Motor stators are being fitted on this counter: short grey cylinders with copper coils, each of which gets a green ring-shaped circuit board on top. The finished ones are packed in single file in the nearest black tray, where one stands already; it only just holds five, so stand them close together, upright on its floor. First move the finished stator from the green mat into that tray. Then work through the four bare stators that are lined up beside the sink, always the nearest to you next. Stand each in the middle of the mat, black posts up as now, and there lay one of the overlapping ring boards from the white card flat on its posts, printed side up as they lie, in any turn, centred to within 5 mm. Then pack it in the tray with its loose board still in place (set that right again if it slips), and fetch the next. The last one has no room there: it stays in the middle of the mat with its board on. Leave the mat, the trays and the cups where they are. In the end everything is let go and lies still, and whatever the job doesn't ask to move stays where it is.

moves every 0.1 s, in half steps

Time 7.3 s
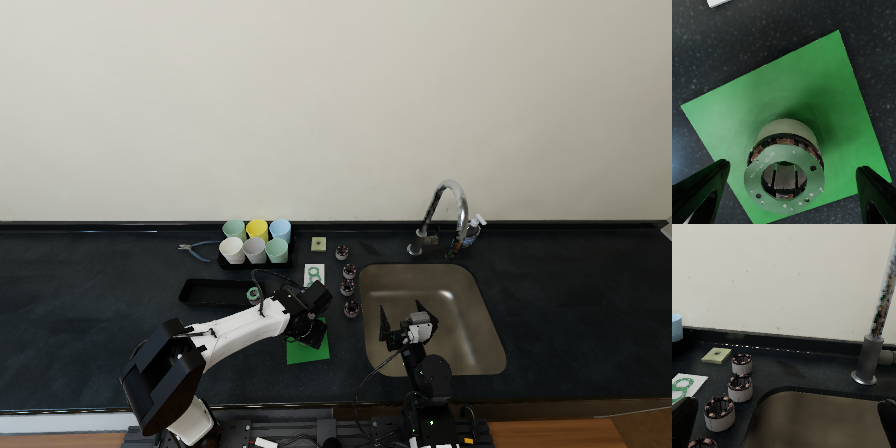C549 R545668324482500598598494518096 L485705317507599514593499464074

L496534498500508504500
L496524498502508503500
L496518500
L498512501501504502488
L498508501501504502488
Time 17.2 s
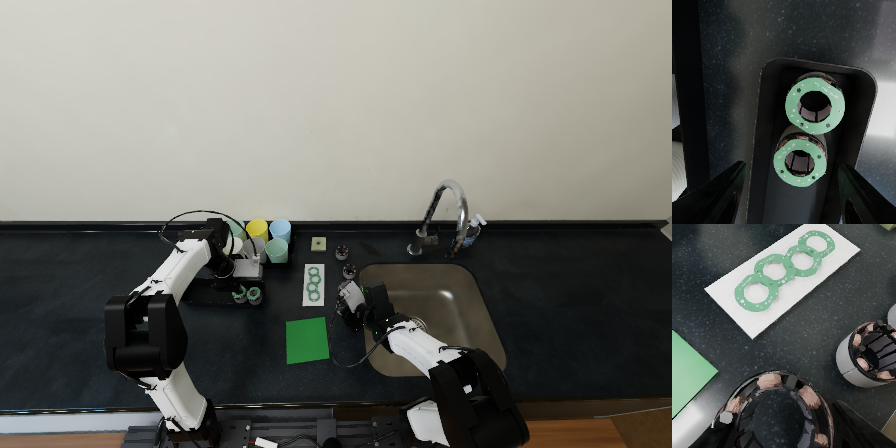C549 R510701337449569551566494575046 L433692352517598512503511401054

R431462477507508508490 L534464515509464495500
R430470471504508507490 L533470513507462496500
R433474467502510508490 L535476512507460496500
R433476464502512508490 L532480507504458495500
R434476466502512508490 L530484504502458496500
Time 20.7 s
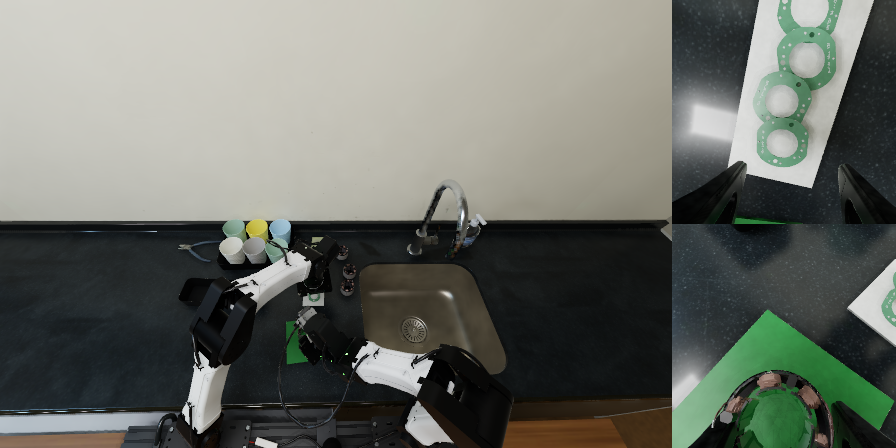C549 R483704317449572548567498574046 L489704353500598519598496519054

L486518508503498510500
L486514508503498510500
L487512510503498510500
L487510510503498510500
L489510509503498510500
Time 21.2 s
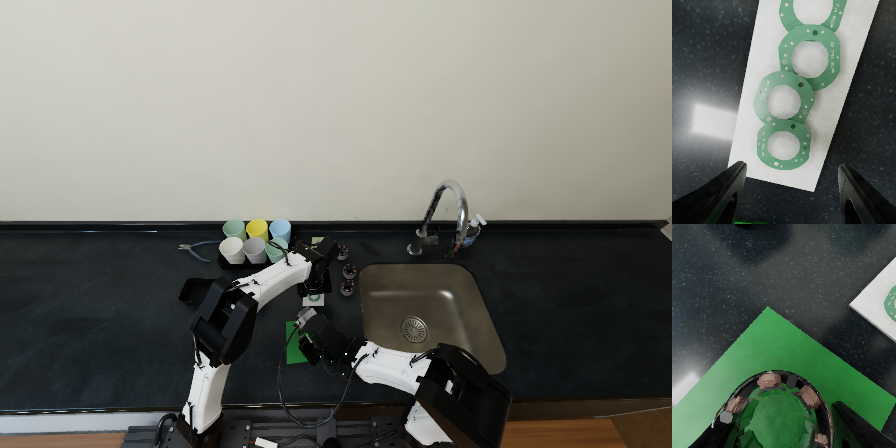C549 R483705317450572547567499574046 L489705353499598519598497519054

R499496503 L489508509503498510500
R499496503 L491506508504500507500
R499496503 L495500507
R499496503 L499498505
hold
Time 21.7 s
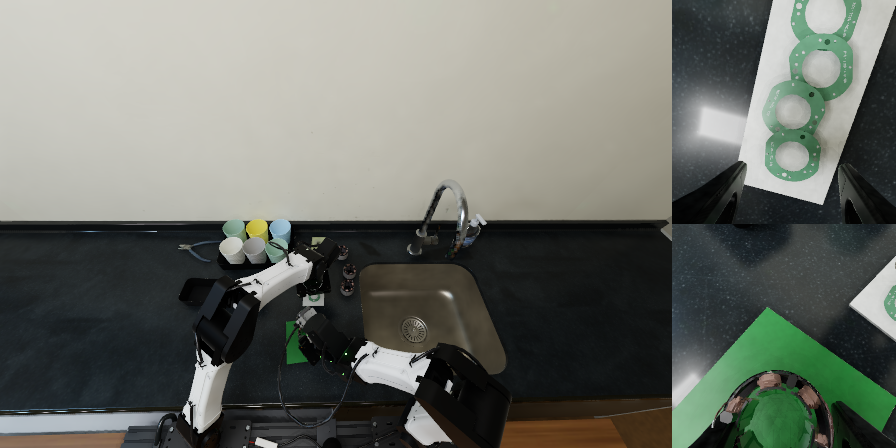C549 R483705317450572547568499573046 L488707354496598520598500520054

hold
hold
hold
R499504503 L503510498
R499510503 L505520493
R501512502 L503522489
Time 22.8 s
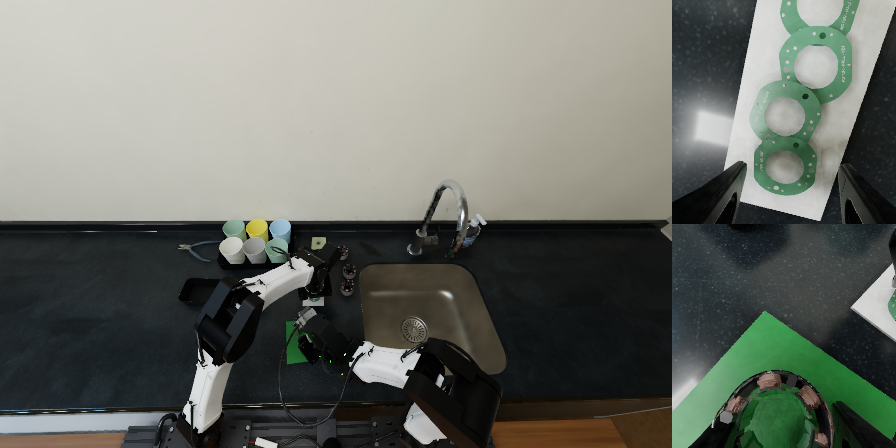C549 R482707318448571549568500573046 L489711354497597522598499519054

R506528494 L497524490497498502495
R508528493 L498526492
R507524492 L495520491
R507518492 L494516490
R505514493 L495510491
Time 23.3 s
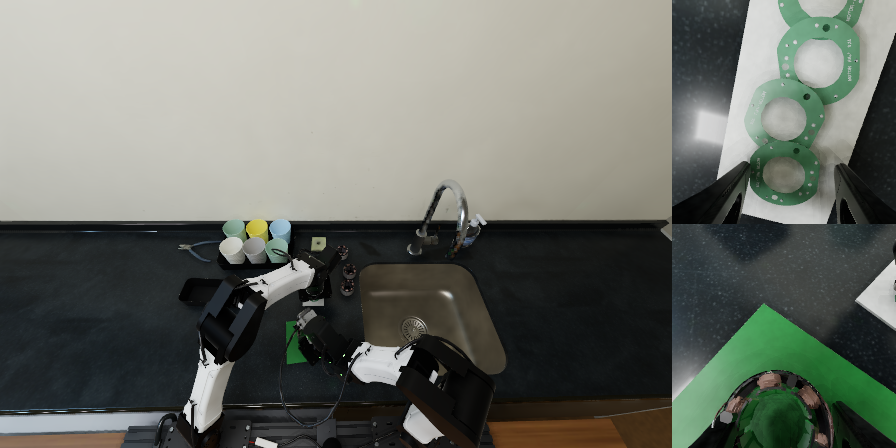C549 R482710318449571548568500573046 L489714353496598522598499519050

R505512493 L496508493
R505512493 L496508493
R506512494 L496508493
R504508495 L496508493
R501504497 L497506495
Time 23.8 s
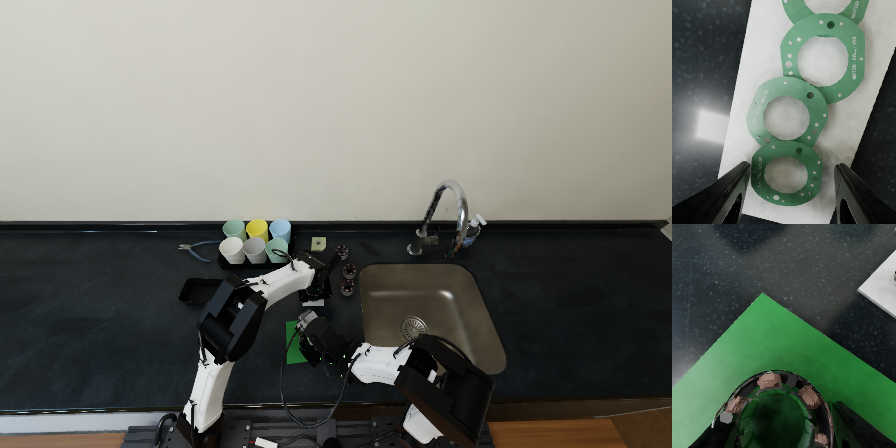C549 R483711318450572548568499573046 L489714353496598522598500519050

L497504495
L498504497
L498504497
L498504497
L498504497
L500504496
L500504496
L498504497
L498504497
R501498502500500500529 L500504496497500499481
R501498502500500500529 L498504497497500499481
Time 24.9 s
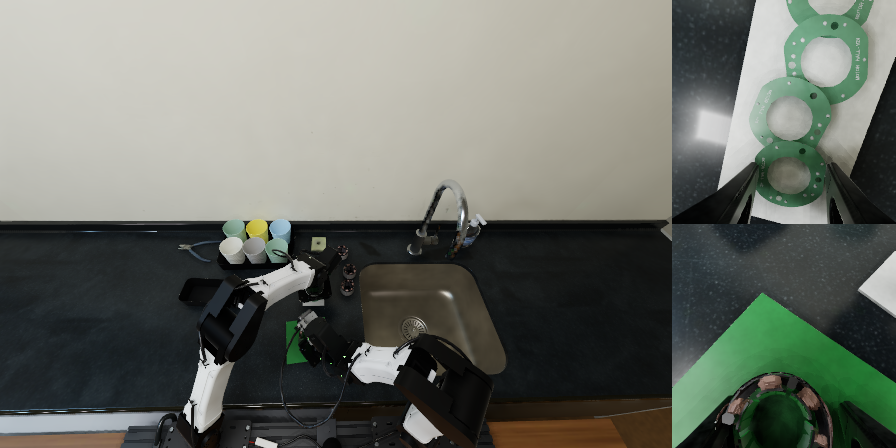C549 R483711318450572548568499573064 L488714353495597522598500520039

R500498500500500500520 L501504497497502499491
L501504497497502499493
L501504497497502499493
L501504497497502499493
R494478506503500505500 L504486502501502497490
R487458510506500510500 L508470507506502494490
R491442501509498508500 L509470508506502494490
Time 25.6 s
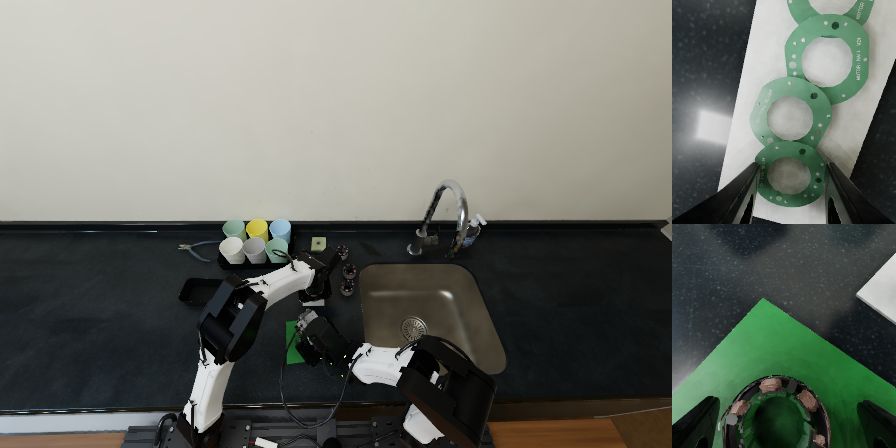C549 R483709318449571548568500573074 L488714353495597522598500520038

R496434489510498506500 L509472508506502494490
R526424481510500506500 L511448512508500491490
R551414476511500507500 L513426515514500488490
R569430488510500506500 L516414512513508486490
R582464499507498500500 L518402511512514484490
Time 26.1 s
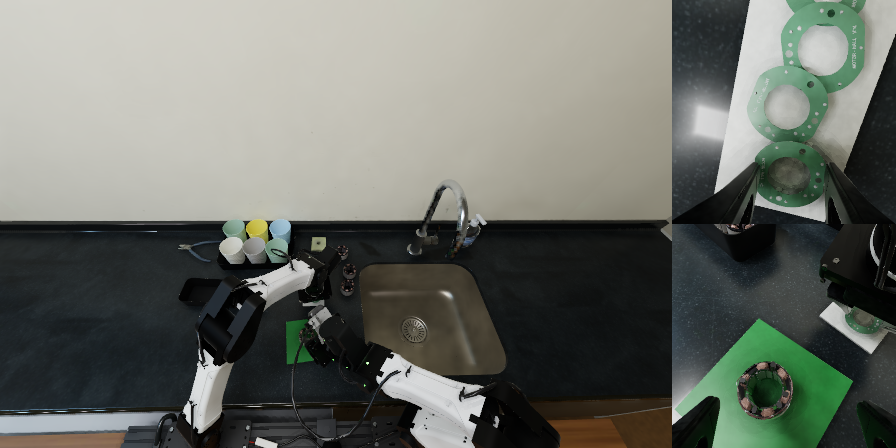C549 R492693315446565554570499571074 L489712351498598519598498519038

R584492505500496493500 L519396510512518484490
R579502505499490491500 L516390500517526486490
R573500511500488493500 L515382489521532488490
R570502513500486493500 L507378480522534490490
R569504511500484493500 L503394466521538493490
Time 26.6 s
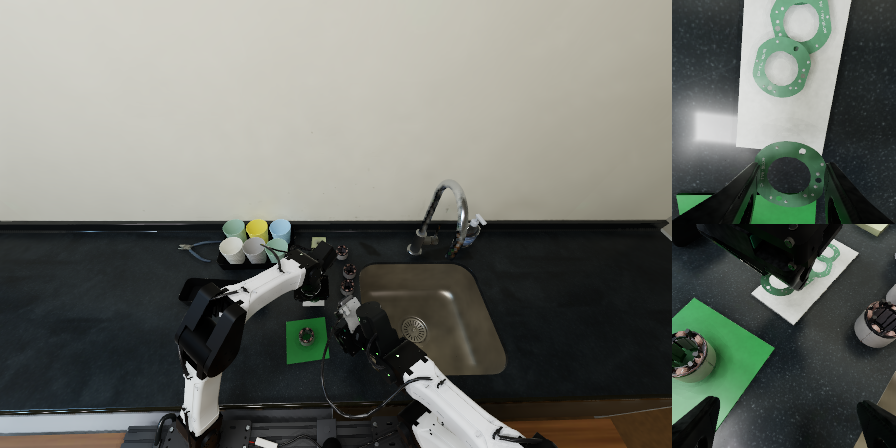C549 R510690321452567557574496567074 L489702347505598519600494507038

R564500512501482495500 L503414452518542495490
R550494511502480496500 L503430452517540497490
R532492507503478498500 L502432448516542496490
R519486510504480500500 L502434439516544496490
R507484508505482501500 L505436456518538495490
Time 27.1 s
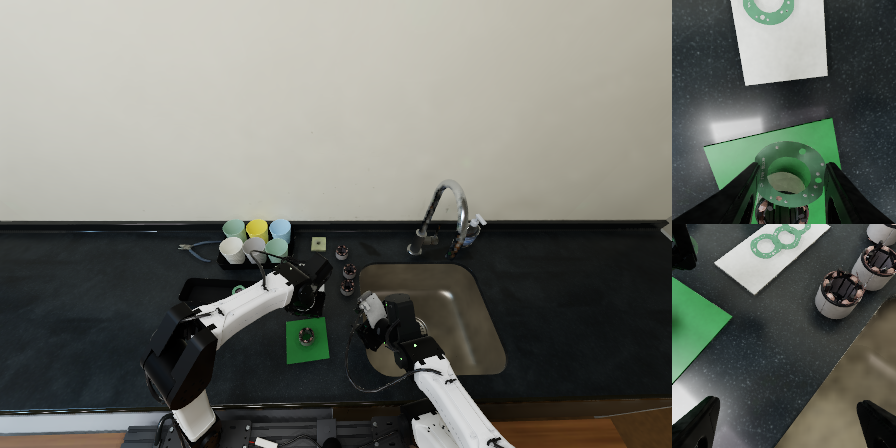C549 R524692324454570554572494569074 L487696331510598517598494481038

R498496501500486504500 L505440453519540494490
R494508497496488505500 L502446448518540495490
R493512495494490506500 L505450456518536495490
R493518492493492504500 L509452467517532493490
R494524490491494505500 L506462474515528494490
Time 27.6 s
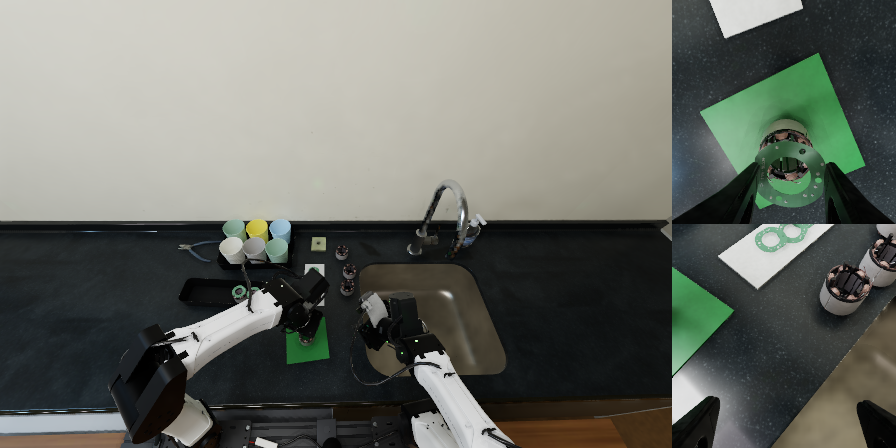C549 R524694324451571551570497571074 L486695319512598515592495461038

R496522489493494504500 L507464484515522494490
R496520489493494504500 L507472500516514496490
R495516487495494503500 L505478513515508498490
R495516487497494502500 L503482517516506500490
R496514489497496502500 L505480518515504498490
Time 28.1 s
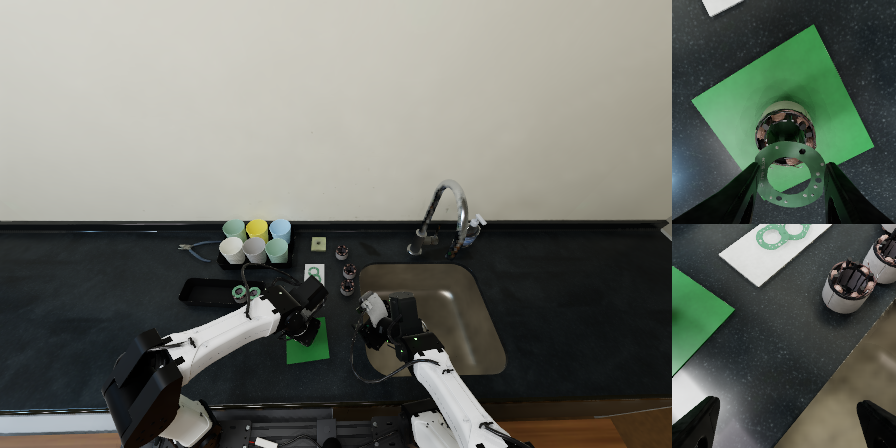C549 R524695324450571549570499572074 L484697315512598513589495455038

R497514488497496502500 L504482519514504501490
R497510490 L504484519514504501490
R499506494 L504488519513504502490
R498502497 L503492517513504502490
L504490519513504502490
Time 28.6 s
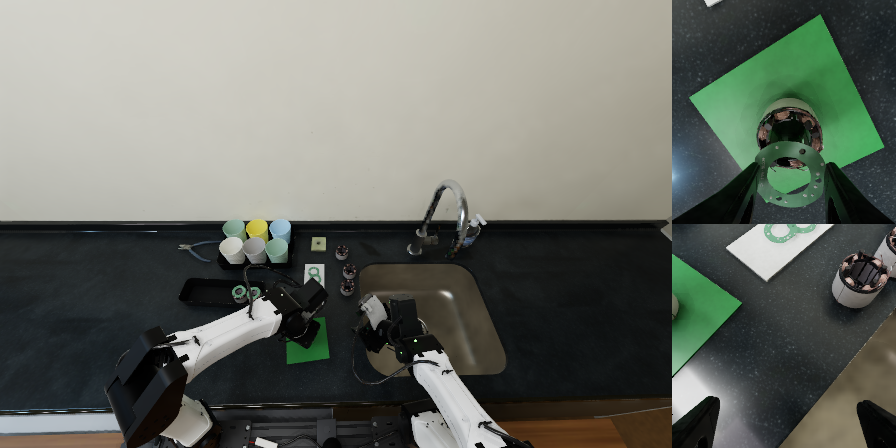C549 R524697323449572547568501573074 L484700315510599512589497455038

L505484520514504501490
L507478521514504501490
L508474523515504498490
L508474523515502498490
L508472523515502498490
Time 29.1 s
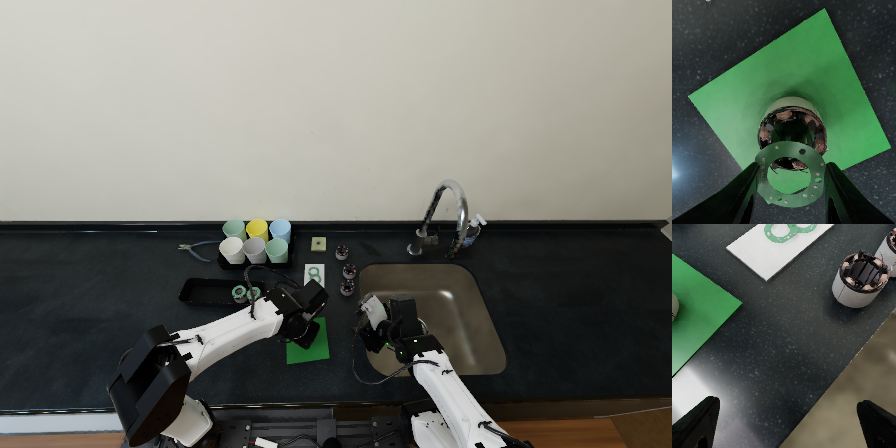C549 R524697323449572547568501573074 L483700315508599512589498455038

L508472523515502498490
L509474520514502497490
L511474519511502496490
L511476515509502495490
L509476511506502494490
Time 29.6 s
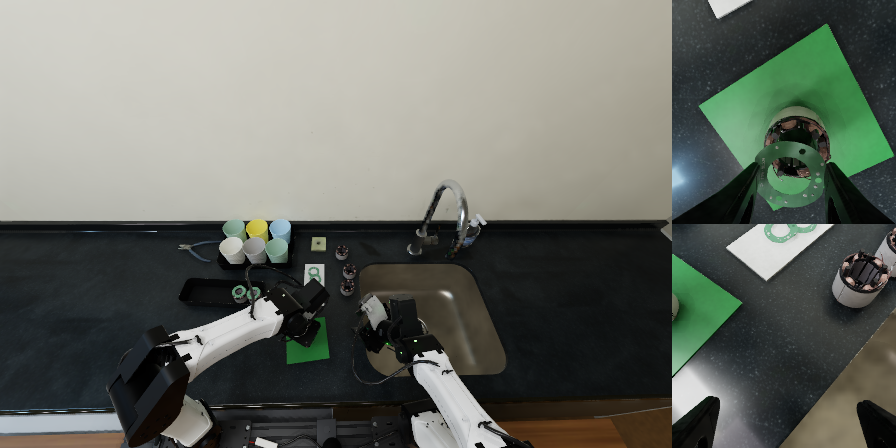C549 R524697322449572547568501573074 L483699317508598517589501454038

L508482507504500495490
L505490504
hold
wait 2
L501508497
L502516496
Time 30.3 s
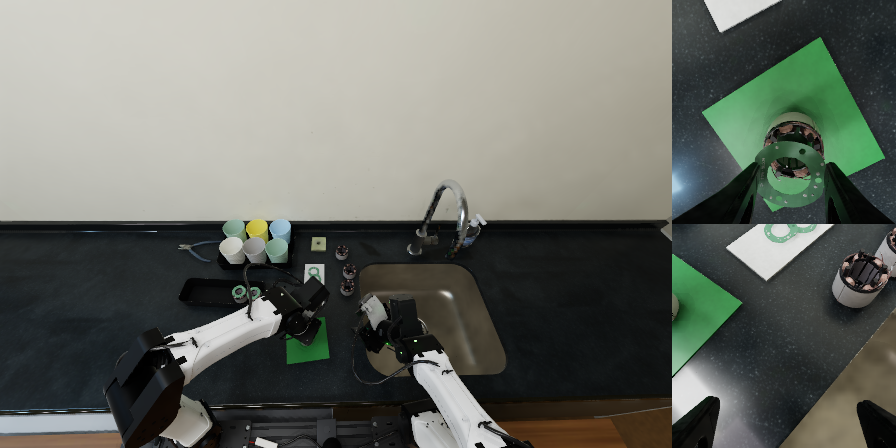C549 R524697322449572547568501573074 L485697318510598519588500453038

L501516495
L498522492
L494530490
L491536489
L488538484494500506490
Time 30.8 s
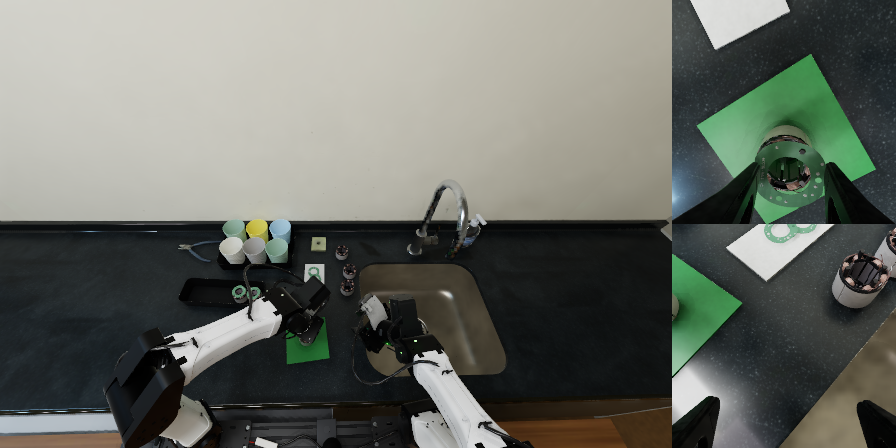C549 R524697323449572547568501573074 L486697319513597522588499453038

L485542481492500507490
L485544481492498507490
L485540481492498507490
L485536481491498508490
L486534483491498508490
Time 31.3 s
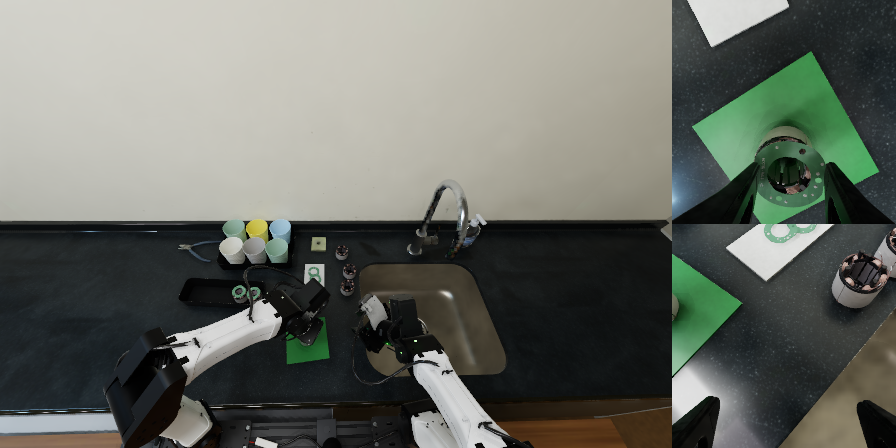C549 R524697323449572548569501573074 L486699319513597522588499453038

L486532483491498508490
L486532483492498507490
L486532483492498507490
L488530486492498507490
L493518492496498505490
L496508498
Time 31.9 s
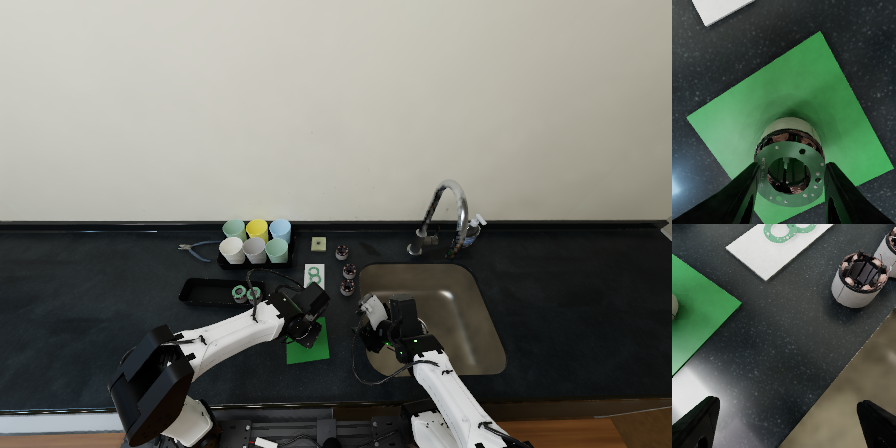C549 R524697323449572548569500573074 L485702317510598519588500453038

L499502498
hold
hold
hold
hold
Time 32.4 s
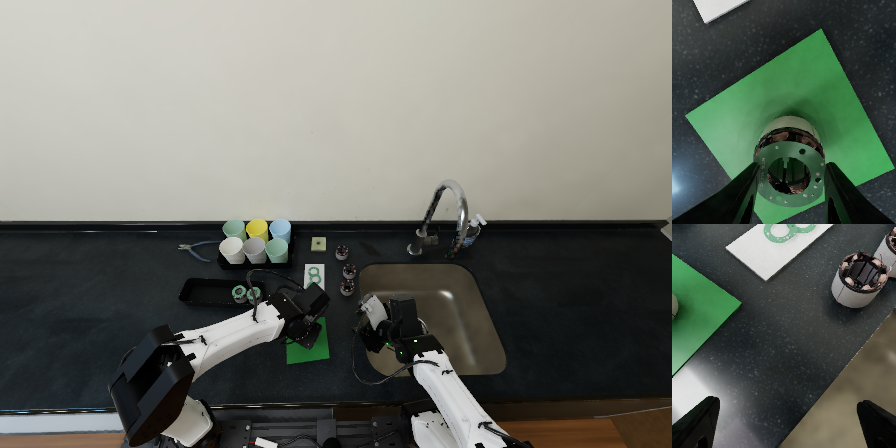C549 R524697323449572548569500573074 L485703317510598518589500454038

L498500501500500500530
L500500500500500500530
L500500500500500500518
hold
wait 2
L500508500
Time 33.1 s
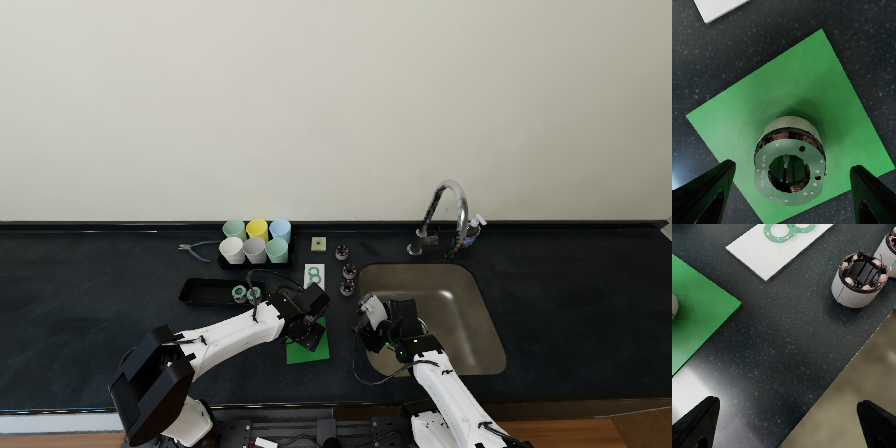C549 R524697323449572548569500573074 L485703317510598519589500454067

L500518500
L497528499
L496534498
L496530498
L496526498
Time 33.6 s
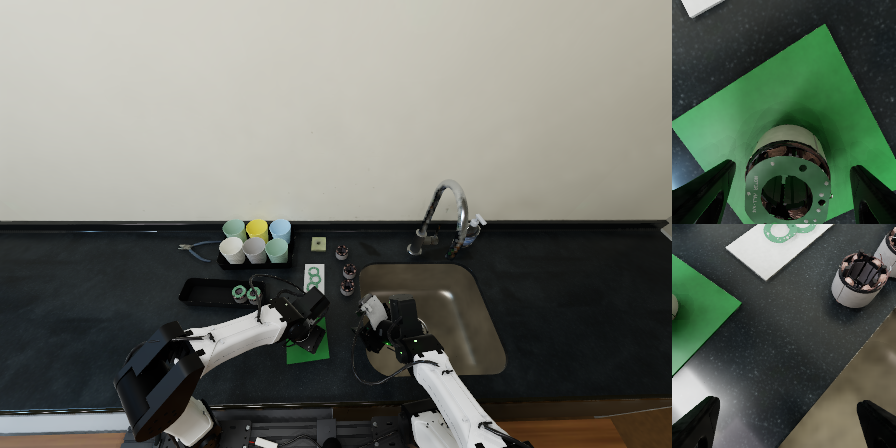C549 R524697323449572548569500573074 L485708317510598519589500454067

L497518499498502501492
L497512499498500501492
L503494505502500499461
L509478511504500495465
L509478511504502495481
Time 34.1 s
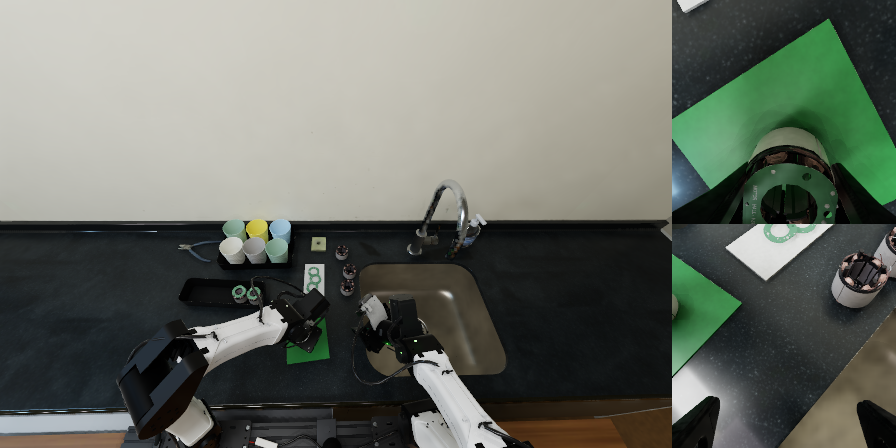C549 R524697323449572548569500573074 L485709317510598519589500454045

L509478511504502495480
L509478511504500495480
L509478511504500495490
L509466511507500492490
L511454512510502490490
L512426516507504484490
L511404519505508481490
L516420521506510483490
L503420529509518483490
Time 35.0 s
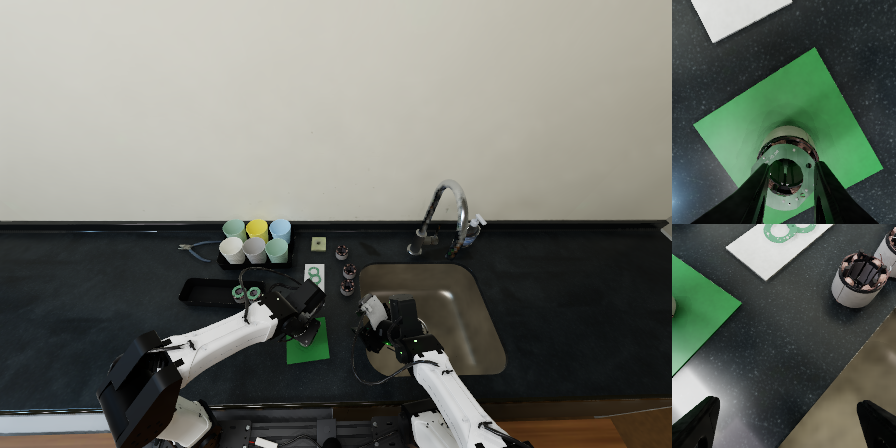C549 R524697323449572548569500573074 L485698319516596522588496452026

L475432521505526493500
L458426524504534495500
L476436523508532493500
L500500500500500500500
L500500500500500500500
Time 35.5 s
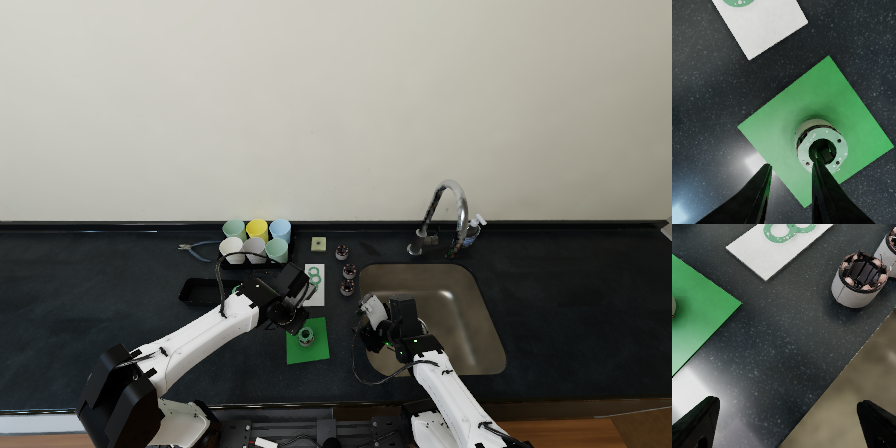C549 R524697323449572548569500573074 L479689322519596522583497444025

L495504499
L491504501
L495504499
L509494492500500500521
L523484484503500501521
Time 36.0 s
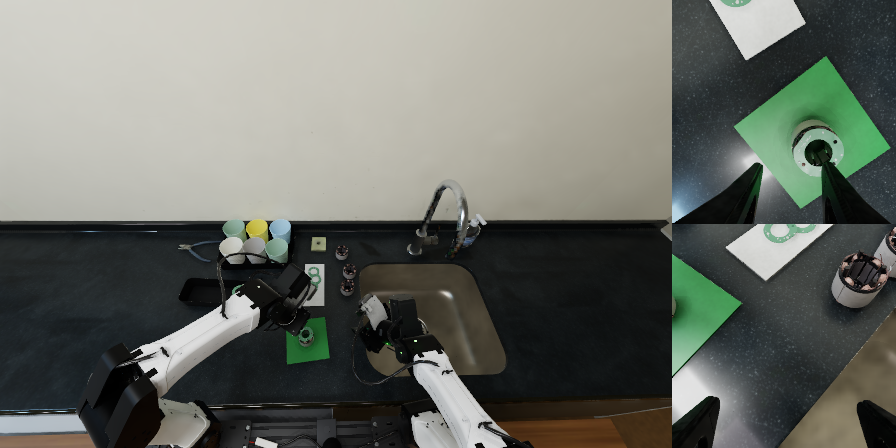C549 R524697323449572548569500573074 L480689322519596522583497444040

L533496477500500504530
L537504476499498505521
L525506488498496504510
L510518497496494505500
L500524500494494506500
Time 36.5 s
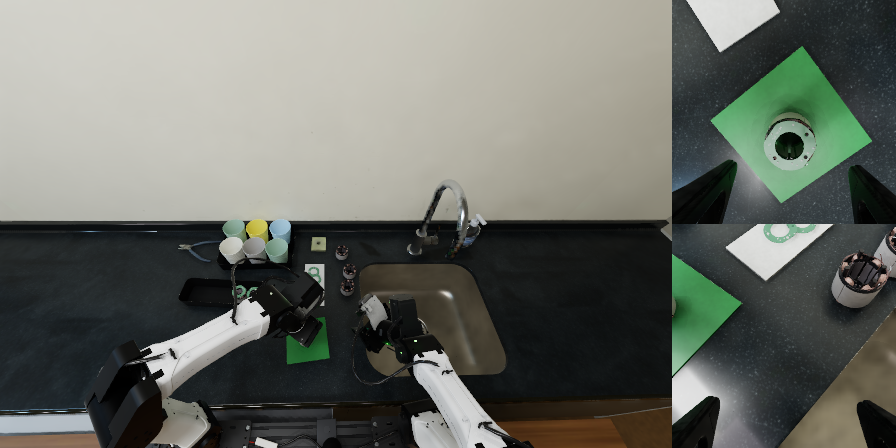C549 R524697323449572548569500573074 L484691317516597521582498443066

L499526498494496506500
L499524498494498506500
L498524497496498505500
L498526497496498505500
L496528493494500506500
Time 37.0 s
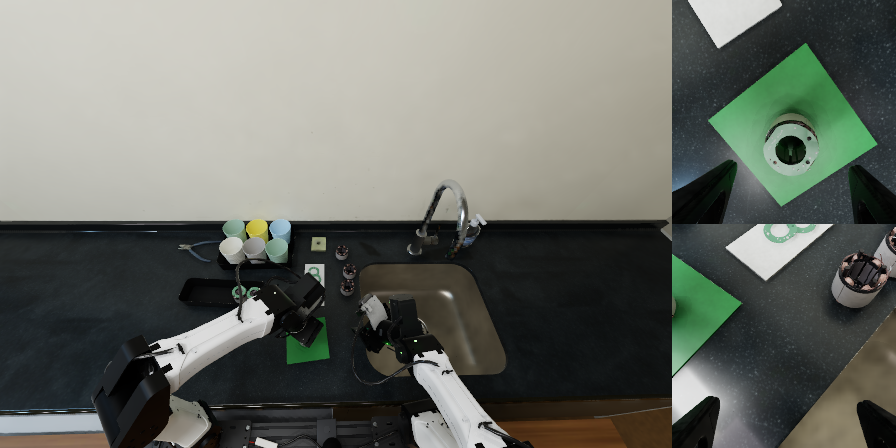C549 R524697323449572548569500573074 L484693318514597519583499444066

L492534491492500507500
L491534489492500507500
L494530490494500506500
L495524491496500505500
L496520493496500505500
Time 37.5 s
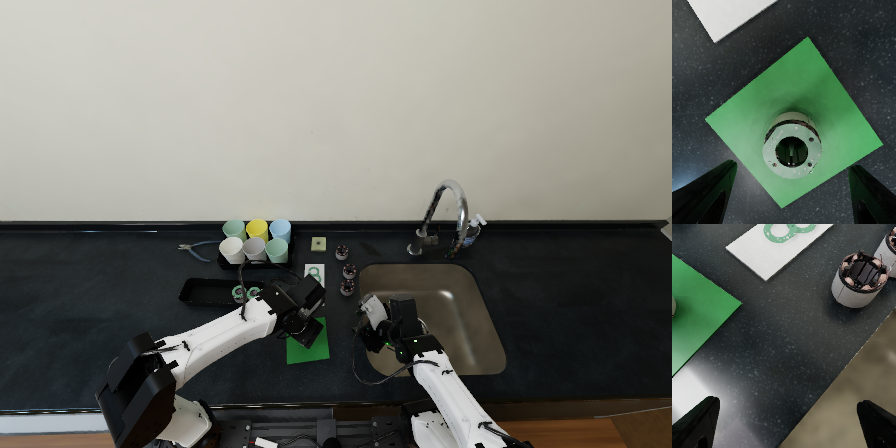C549 R524697323449572548569500573074 L484695317513597518583499444066

L495520491496500505500
L496520493496500505500
L496518493496500505500
L496516493
L498508497
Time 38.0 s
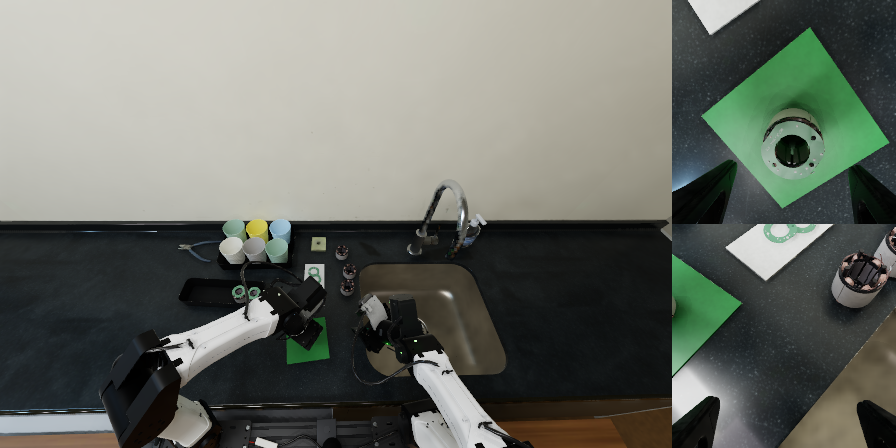C549 R524697323449572548569500573074 L484697317511598516583500444066

L499504498
hold
hold
L500506500
L503510501
L502522499
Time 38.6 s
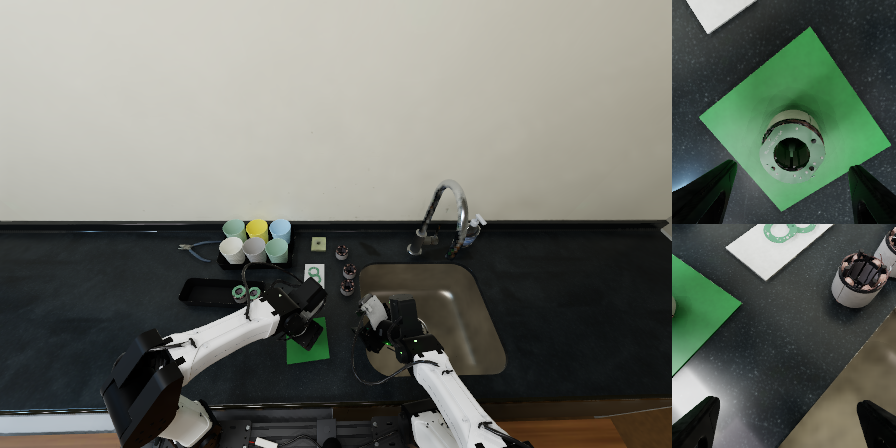C549 R524697323449572548569500573074 L484698317511598517583500444066

L502530499
L501538497
L499542498
L498538497
L496536498
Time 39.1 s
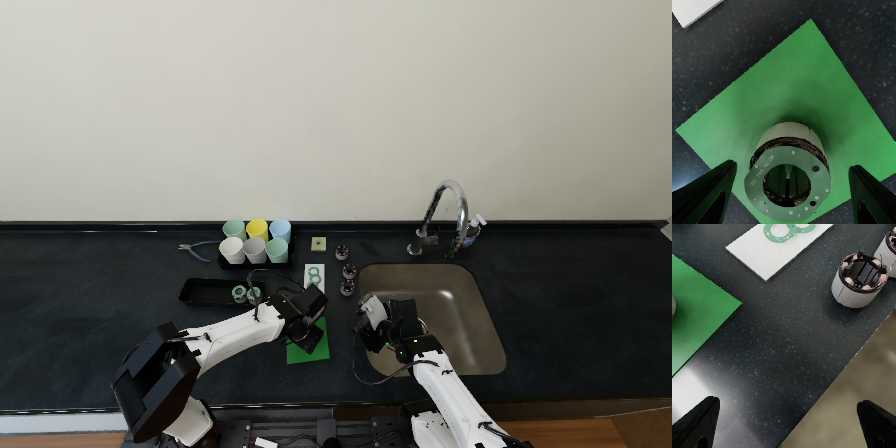C549 R524697323449572548569500573074 L484707317511598517583500444066

L499526498
L499518498
L499510498
L499506498
L503490505502500496460
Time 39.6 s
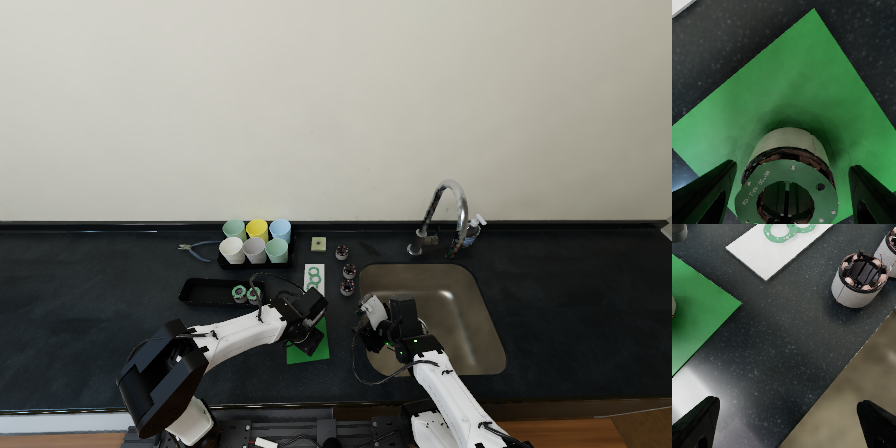C549 R524697323449572548569500573074 L484710316511598516583500444056

L509476511505500493460
L509476511506500494480
L508476509506500494480
L508476509505500493480
L508476509505500493490
L510466510508500491490
L511454512510500490490
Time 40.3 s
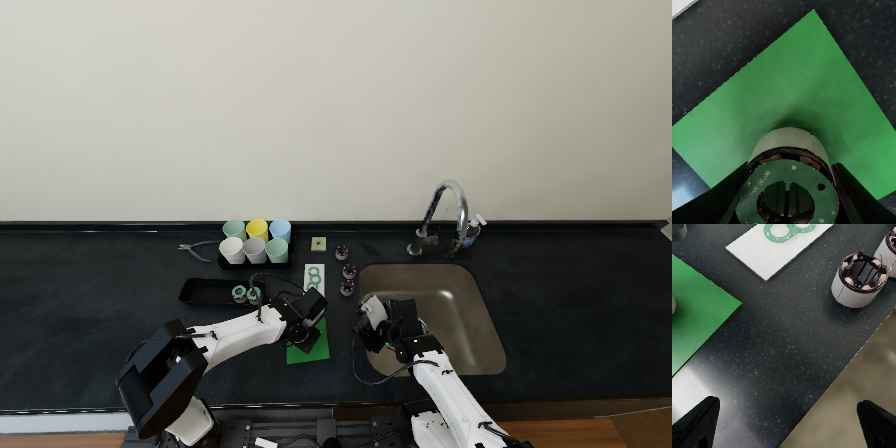C549 R524697323449572548569500573074 L484710317511598517583500444046

L511428515507502484490
L510408517505506481490
L500394528508516482490
L489386541512524481490
L476388542514532485490
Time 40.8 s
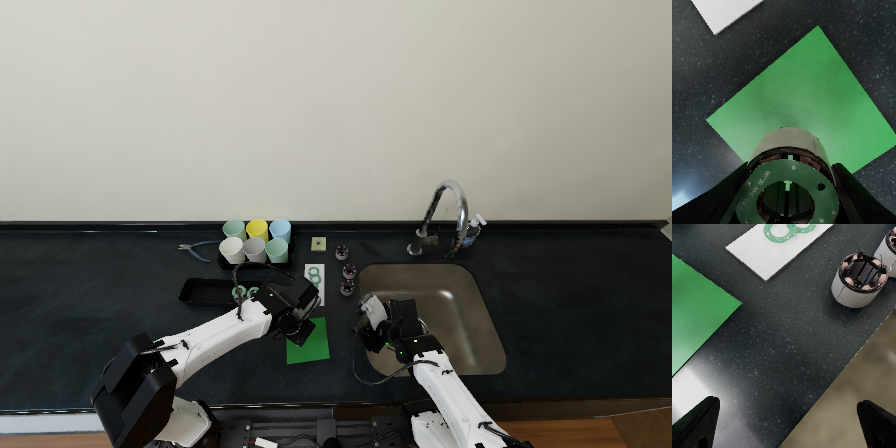C549 R524697323449572548569500573074 L481698318515597516582497442046

L487412533514530488490
R497486511504500500500 L475434537515534489490
R493470520509500499500 L458450540511536491490
R490456531513500499500 L438454545510540494490
R491454533514500501500 L462454538514536492490
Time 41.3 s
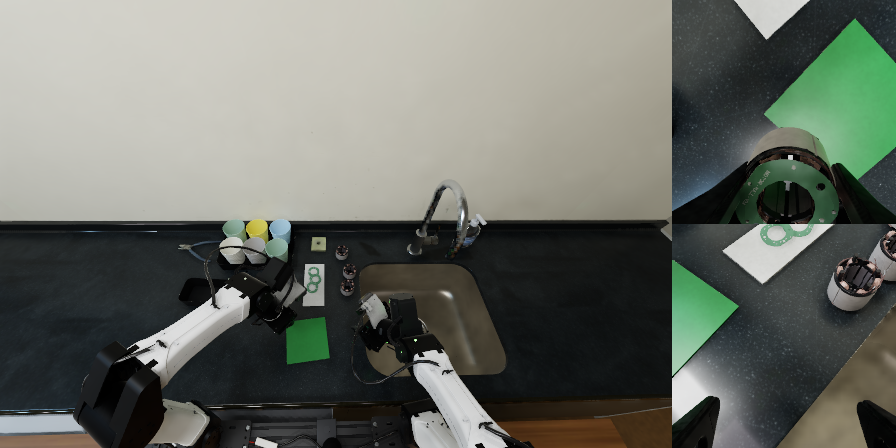C549 R524695324450571549569499572074 L469692324518597515572498431046

R487458542513498499500 L467456539516538491490
R486468547511498498500 L458458540516540491490
R485472555510500497500 L442460547514542492490
R488476544508500498500 L458464540514536492490
R487478549506500499500 L461468541512540493490
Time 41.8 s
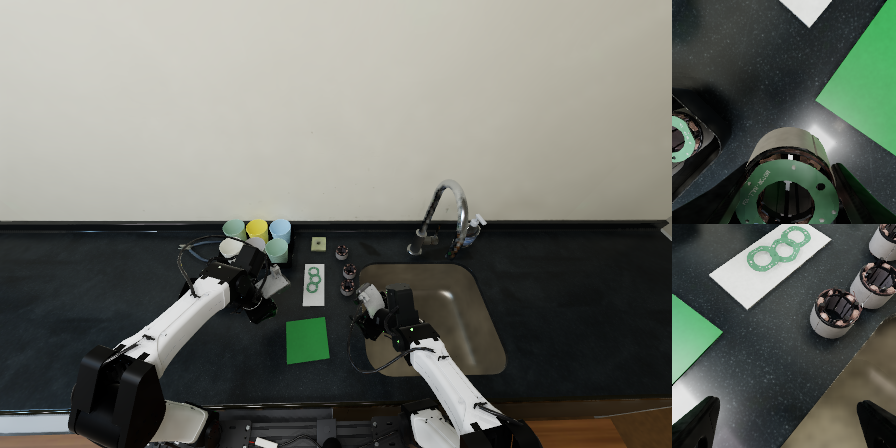C549 R523693330450570552569496572074 L457690330520597515561500421046

R483482558506500499500 L455476542510542494490
R479482568506498499500 L441478550511542496490
R483484551 L459476542511536496490
R482484554 L460474539511538496490
R479484560 L453474543510540494490
